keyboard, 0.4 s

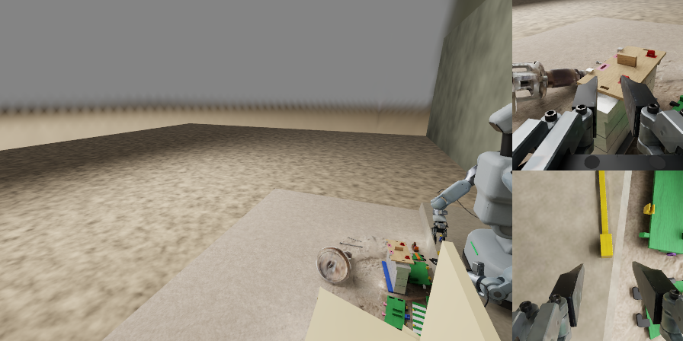R 1345 1043 1667, -14 87 -48, -96 0 28, 44. L 983 878 1239, -30 16 94, 96 6 29, 20. Camera 1219, 0 28 96, 100 0 0

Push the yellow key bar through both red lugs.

R> a4 f19 s11 x11 L> d1 s1 x1
